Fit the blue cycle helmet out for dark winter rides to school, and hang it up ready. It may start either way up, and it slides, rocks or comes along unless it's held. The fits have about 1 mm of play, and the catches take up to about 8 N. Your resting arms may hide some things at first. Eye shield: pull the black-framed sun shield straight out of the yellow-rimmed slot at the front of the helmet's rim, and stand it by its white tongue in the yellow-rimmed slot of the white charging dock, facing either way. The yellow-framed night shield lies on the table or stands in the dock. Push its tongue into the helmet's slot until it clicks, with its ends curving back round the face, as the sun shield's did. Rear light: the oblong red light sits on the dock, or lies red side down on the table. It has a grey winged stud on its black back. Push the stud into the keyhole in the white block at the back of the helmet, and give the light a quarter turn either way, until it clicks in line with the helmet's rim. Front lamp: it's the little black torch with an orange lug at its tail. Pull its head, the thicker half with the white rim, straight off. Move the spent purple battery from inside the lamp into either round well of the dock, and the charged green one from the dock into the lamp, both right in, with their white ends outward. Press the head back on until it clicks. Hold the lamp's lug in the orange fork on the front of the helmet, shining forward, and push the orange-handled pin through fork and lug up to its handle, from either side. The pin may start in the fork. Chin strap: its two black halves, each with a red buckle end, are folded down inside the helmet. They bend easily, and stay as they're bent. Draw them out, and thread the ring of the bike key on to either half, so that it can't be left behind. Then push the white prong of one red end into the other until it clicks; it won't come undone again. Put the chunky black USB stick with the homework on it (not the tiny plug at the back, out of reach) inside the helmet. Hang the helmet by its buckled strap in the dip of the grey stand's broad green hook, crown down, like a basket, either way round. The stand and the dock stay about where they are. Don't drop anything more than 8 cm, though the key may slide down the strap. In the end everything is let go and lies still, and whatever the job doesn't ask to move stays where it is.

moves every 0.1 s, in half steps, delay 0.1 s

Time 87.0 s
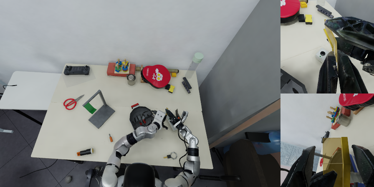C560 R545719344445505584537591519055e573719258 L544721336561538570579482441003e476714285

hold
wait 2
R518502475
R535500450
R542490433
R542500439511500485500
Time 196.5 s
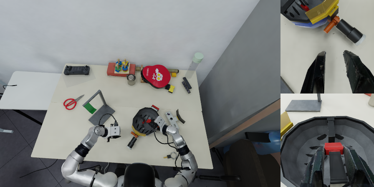C560 R518734330422535552556501583026e570719262 L473727308561578514508512401028e425688260

R504458492529500540490 L486474563496472534500
R505464490524500535490 L486478573494468528500
R505470492520500529490 L484486569491468521500
R507476492520498529490 L482492561491466511500
R509480491518498527490 L485496553490468503500
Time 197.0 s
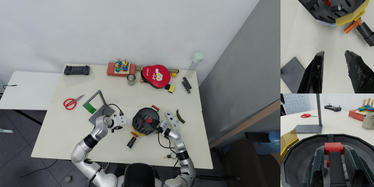C560 R519729329418506557557501582026e568726256 L474721321544587520522511403030e432687273

R509482491516498525490 L489496547492472496500
R507486492511498517490 L488498535494478498500
R509486491513498519490 L490498531496478496500
R509488491513500521490 L494498526496478494500
R511488491513500521490 L493496524497478490500
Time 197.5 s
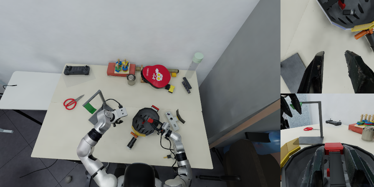C560 R520727328418488556556501583026e565730254 L474720328544587522537504407030e437686278

R511490491511500519490 L495494522497480490500
R508492494507500514490 L497496516498488492500
R511490491511500519490 L497502510498492498500
R513490489516500525490 L496500506
R515488489516500527490
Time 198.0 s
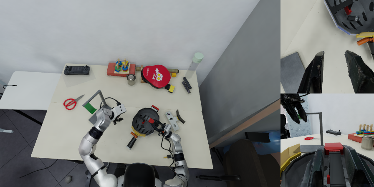C560 R521725327420473554556500583026e562732254 L474720331546585524545501411030e439687279

R511494491509500517519 L498498504
R508496494502500508519 L498498504
R504494496502500504513 L496500502
R502494496
R502494496
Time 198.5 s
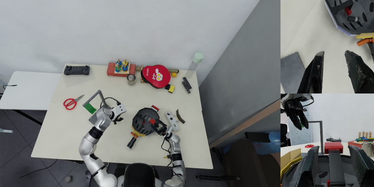C560 R523725326422466553556501583043e559734254 L474719331546585525546501411030e439686279

R502494496
R500496498
hold
hold
hold
